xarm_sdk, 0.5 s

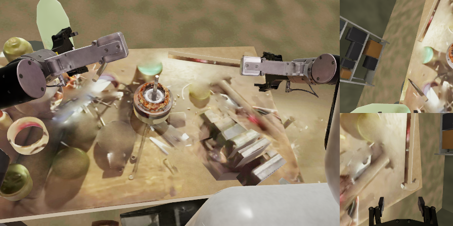R 509 -191 107, 62 15 -77, 78 -7 62, 65. L 492 287 189, 80 -26 -54, -60 -35 -72, 60. Camera 12 188 689, 52 -16 -84, -9 -99 13
right.set_servo_cartesian([508.9, -190.9, 107.0, 140.9, -9.2, 92.5])
right.set_gripper_position(785)
left.set_servo_cartesian([492.3, 287.5, 189.0, -126.6, -25.8, -90.1])
left.set_gripper_position(722)

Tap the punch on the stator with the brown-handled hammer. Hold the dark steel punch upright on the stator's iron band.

right.set_servo_cartesian([540.4, -177.7, 112.4, 149.2, 14.7, 128.8])
right.set_gripper_position(697)
left.set_servo_cartesian([505.1, 275.8, 160.0, -134.3, 1.6, -110.1])
left.set_gripper_position(616)
